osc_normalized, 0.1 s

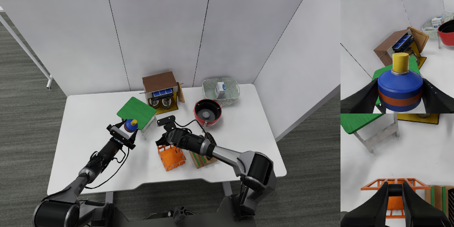R 278 5 196, 45 17 -88, 35 -94 0, 18. L 328 175 218, 83 -49 -26, -55 -71 -43, 58. Camera -97 25 1035, 51 -4 -86, -6 -100 0

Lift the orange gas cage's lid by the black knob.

[0.014, 0.005, -0.001, 0.000, 0.000, 0.000, 0.76, 0.000, 0.000, 0.000, 0.000, 0.000, 0.000, 0.65]
